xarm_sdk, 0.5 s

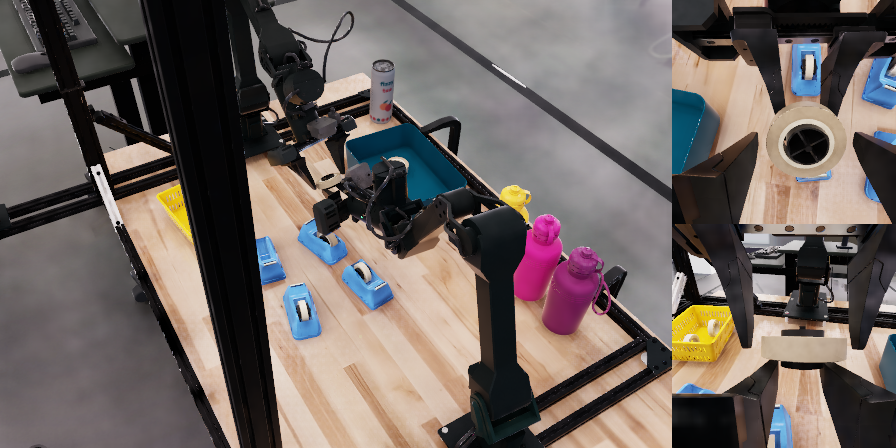R 7 66 151, -15 96 -25, 99 16 1, 25. L 4 85 171, 11 -58 -81, -99 -16 -1, 65. Camera -449 -754 981, 35 62 -70, 87 -49 0
right.set_servo_cartesian([6.9, 66.1, 151.0, 177.4, -75.8, 101.7])
right.set_gripper_position(266)
left.set_servo_cartesian([4.3, 85.1, 170.6, -179.0, -36.3, -81.3])
left.set_gripper_position(689)

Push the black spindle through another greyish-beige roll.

right.set_servo_cartesian([6.9, 66.0, 150.9, 177.8, -75.7, 101.3])
right.set_gripper_position(146)
left.set_servo_cartesian([2.6, 104.0, 184.2, -178.5, -39.9, -81.8])
left.set_gripper_position(268)
